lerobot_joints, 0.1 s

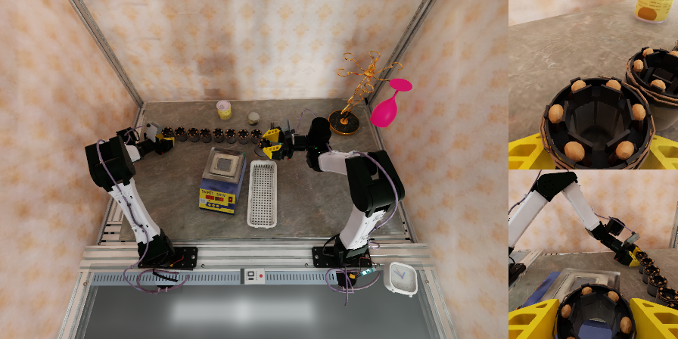R joints 15 106 52 53 -75 1, 343 -40 212, -2 100 0, 100 2 -3, 49. L joints 28 135 76 18 56 33, 522 397 16, 74 -57 -36, -60 -80 4, 50. Camera -115 3 852, 49 0 -87, 0 -100 0
{"right_j1.pos": 15.5, "right_j2.pos": 105.6, "right_j3.pos": 52.2, "right_j4.pos": 53.0, "right_j5.pos": -75.1, "right_j6.pos": 1.1, "right_grip.pos": 52, "left_j1.pos": 28.4, "left_j2.pos": 135.2, "left_j3.pos": 76.4, "left_j4.pos": 18.3, "left_j5.pos": 55.9, "left_j6.pos": 32.6, "left_grip.pos": 54}

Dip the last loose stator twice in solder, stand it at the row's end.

{"right_j1.pos": 15.5, "right_j2.pos": 105.6, "right_j3.pos": 52.2, "right_j4.pos": 53.0, "right_j5.pos": -75.1, "right_j6.pos": 1.1, "right_grip.pos": 5, "left_j1.pos": 28.4, "left_j2.pos": 135.5, "left_j3.pos": 76.8, "left_j4.pos": 18.3, "left_j5.pos": 55.9, "left_j6.pos": 32.6, "left_grip.pos": 66}
